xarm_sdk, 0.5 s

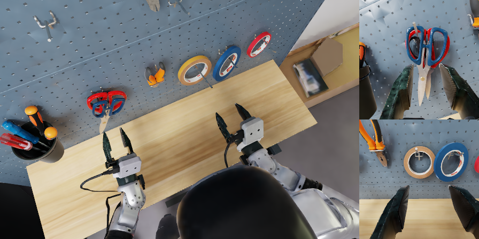R 258 -164 219, 99 5 -10, 5 -100 0, 59. L 315 135 220, 97 -7 23, 2 -93 -38, 36. Camera 97 44 821, 30 -13 -94, -39 -92 0
right.set_servo_cartesian([258.4, -163.5, 218.8, 178.1, -84.4, 5.0])
right.set_gripper_position(618)
left.set_servo_cartesian([315.3, 135.4, 220.4, -59.3, -63.9, -122.3])
left.set_gripper_position(376)

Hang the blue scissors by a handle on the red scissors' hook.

right.set_servo_cartesian([258.4, -163.7, 218.9, 177.9, -84.4, 5.2])
right.set_gripper_position(624)
left.set_servo_cartesian([282.1, 140.7, 208.4, -60.1, -78.7, -118.8])
left.set_gripper_position(378)
